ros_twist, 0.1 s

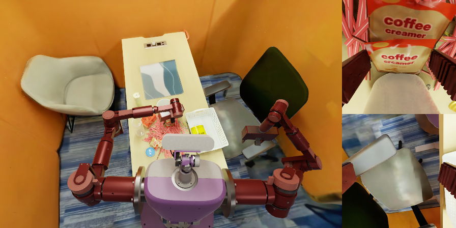R 308 -417 165, -2 -2 -100, 3 100 -3, 92. L 513 71 24, 12 11 -99, -41 91 6, 65. Camera -91 45 1225, 47 1 -88, 2 -100 0

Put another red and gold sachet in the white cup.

right_twist: {linear: {x: 0.000, y: 0.000, z: 0.000}, angular: {x: 0.00, y: 0.00, z: 0.00}}
right_gripper: {position: 0.092}
left_twist: {linear: {x: 0.000, y: 0.000, z: 0.000}, angular: {x: 0.00, y: 0.00, z: 0.00}}
left_gripper: {position: 0.044}
